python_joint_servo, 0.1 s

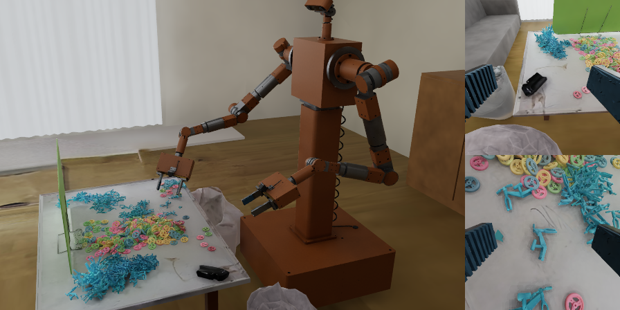R joints 138 -85 -104 -34 43 55 -69, 669 -177 78, 43 43 -80, 83 -53 16, 88. L joints -69 -89 103 -124 20 39 -16, 489 383 227, 91 -1 -42, -2 -100 -3, 88. Camera 1023 1679 930, -32 -88 -34, -94 34 0
right.servo_j([2.411, -1.483, -1.809, -0.586, 0.753, 0.959, -1.203])
right.gripper.move(0.088)
left.servo_j([-1.211, -1.552, 1.802, -2.156, 0.356, 0.688, -0.276])
left.gripper.move(0.088)

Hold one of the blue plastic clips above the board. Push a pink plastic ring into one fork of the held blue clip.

left.servo_j([-1.336, -1.578, 1.844, -1.989, 0.288, 0.745, -0.218])
